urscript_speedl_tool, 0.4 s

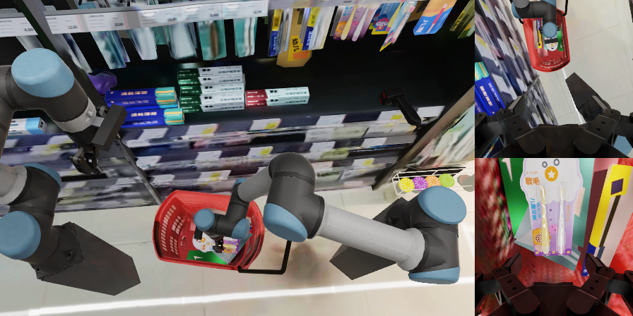R -74 1460 329, 21 98 -1, 13 -2 99, 85. L -313 700 356, 1 100 0, -27 0 -96, 85. Camera 1024, -1 90 44, 100 1 0

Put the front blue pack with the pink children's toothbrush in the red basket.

speedl(in_tool([-0.058, 0.007, -0.275, -0.02, 0.05, 0.03]), a=5) # right
rq_move(0) # right
speedl(in_tool([0.000, 0.000, 0.000, 0.00, 0.00, 0.00]), a=5) # left
rq_move(0) # left
